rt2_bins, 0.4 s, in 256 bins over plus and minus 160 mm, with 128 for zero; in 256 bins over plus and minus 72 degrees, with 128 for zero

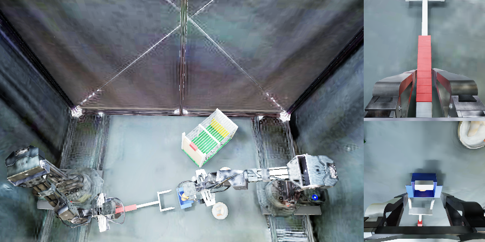R -13 -72 95, -12 41 -90, -96 -28 0, 60. L -86 262 36, 17 -69 -70, -97 -23 0, 19. Camera -175 7 1144, 44 -1 -90, 2 -100 2

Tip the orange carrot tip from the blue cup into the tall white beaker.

0 128 128 127 128 128 128 2 128 128 128 128 128 128 255
